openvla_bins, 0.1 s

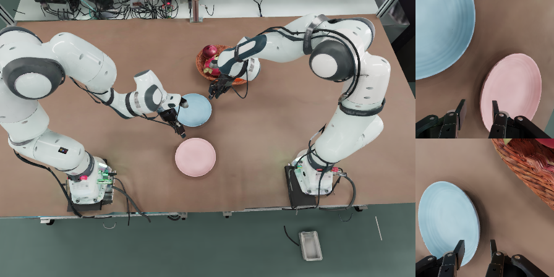R 33 -217 1238, -43 55 72, 76 -22 62, 38. L -130 -22 1158, 37 67 64, 58 38 -72, 38. Camera 1137, 1 -37 -93

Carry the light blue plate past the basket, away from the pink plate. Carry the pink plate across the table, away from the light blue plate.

128 128 128 128 128 128 113 128 128 128 128 128 128 113
